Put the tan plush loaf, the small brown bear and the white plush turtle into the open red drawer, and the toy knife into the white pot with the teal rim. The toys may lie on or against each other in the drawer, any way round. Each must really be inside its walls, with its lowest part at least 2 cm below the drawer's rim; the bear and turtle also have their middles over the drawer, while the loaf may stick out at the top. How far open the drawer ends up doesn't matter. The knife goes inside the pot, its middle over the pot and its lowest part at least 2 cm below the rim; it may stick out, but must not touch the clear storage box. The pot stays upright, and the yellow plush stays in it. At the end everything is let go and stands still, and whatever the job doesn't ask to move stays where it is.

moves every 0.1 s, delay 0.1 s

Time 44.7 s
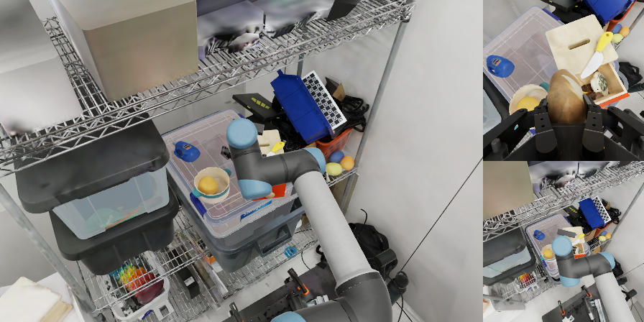C548 R505722449504590542597506477045

R546484491459523504490
R537488493467519503490
R529491494474515503490
R519495496482510502490
R512497498489506501490
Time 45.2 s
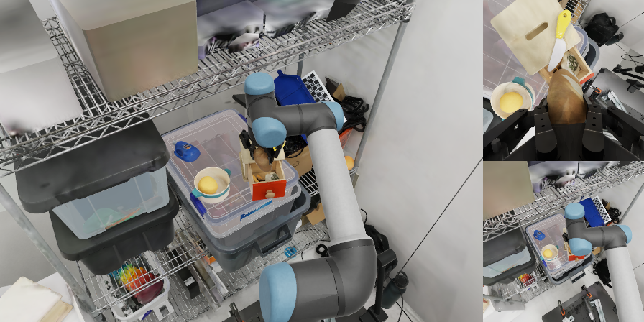C548 R518717447507600503589495456045

R506499499494503500490
R503500500497502500490
hold
hold
hold
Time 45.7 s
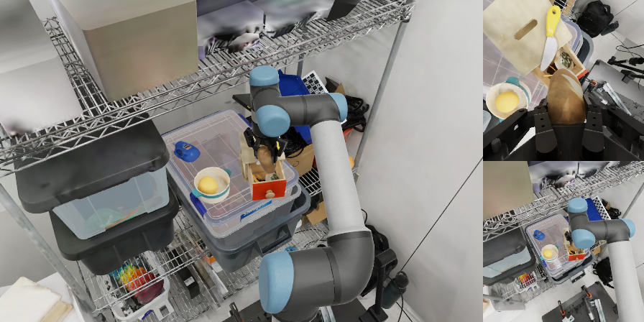C548 R520717447507600495588492452045

hold
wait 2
R503509502501498500490
R507518504501497500490
R511530507501496500490
R514537508501495500490
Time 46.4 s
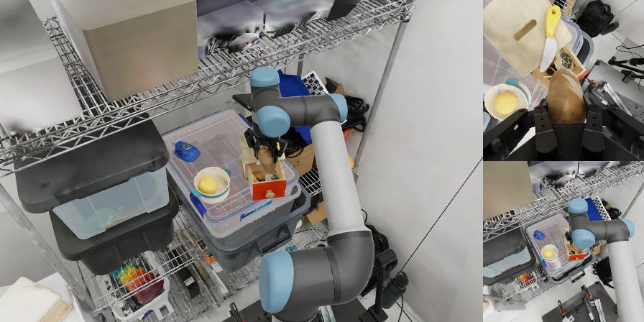C548 R521719447507600495588492453045

R515538508501494500490
R515536508501495500490
R513532506501495499490
R512528505501496499490
R508520503501497499490
